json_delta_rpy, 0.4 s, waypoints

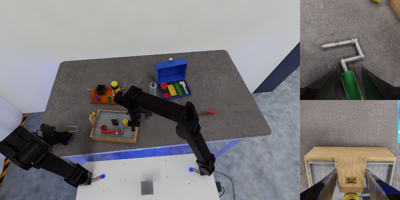R 247 37 113, 0 0 -100, -99 15 0, 41. L 240 432 20, 58 -40 -71, -40 -90 18, 33. Camera -127 -16 881, 55 -4 -83, -8 -100 -1

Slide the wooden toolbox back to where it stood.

{"right": {"grip": 0.00}, "left": {"position": {"x": -0.6, "y": -1.8, "z": 2.4}, "rotation": {"roll": -0.7, "pitch": 0.0, "yaw": -0.1}, "grip": 0.39}}
